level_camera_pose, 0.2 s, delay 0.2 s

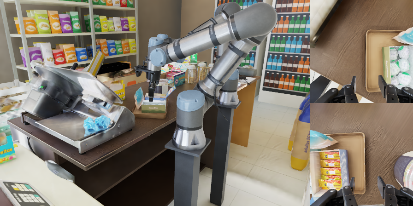R 14 377 1558, -12 98 -13, 10 14 98, 48. L -20 379 1210, -9 99 15, 9 -14 99, 47. Camera 508, 0 32 95, 100 0 0
R504594639488598487510514598048 L495595553491599515509486599047

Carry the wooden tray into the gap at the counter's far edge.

R499614637488598487510514598030 L492614556491599515509486599030
